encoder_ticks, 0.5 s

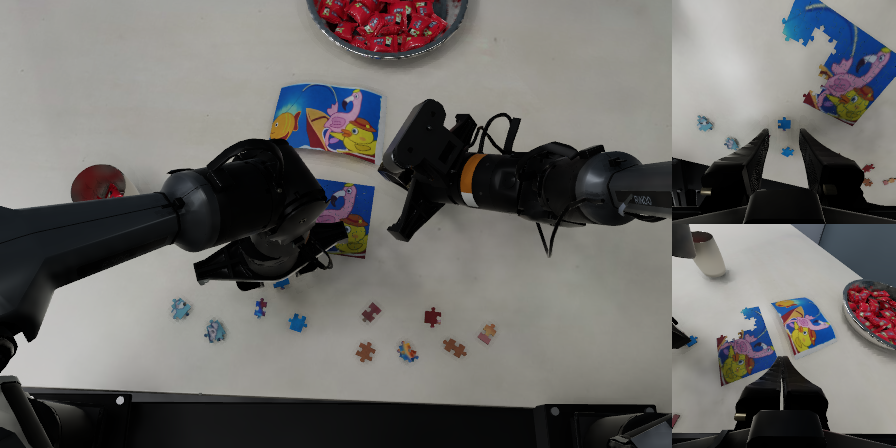R joints 22 106 -37 -59 -31 25, 313 -65 65, 40 61 -69, 86 -50 6, 0. L joints -49 103 -61 3 57 -74, 191 67 41, 0 1 -100, 31 -95 -1, 39. Camera -1 -4 704, 36 1 -93, 2 -100 0
2298,3253,1632,1371,1700,2334,0,1488,3220,1355,2083,2701,1206,39

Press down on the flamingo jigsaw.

2326,3334,1600,1306,1660,2357,0,1488,3221,1355,2083,2701,1206,39
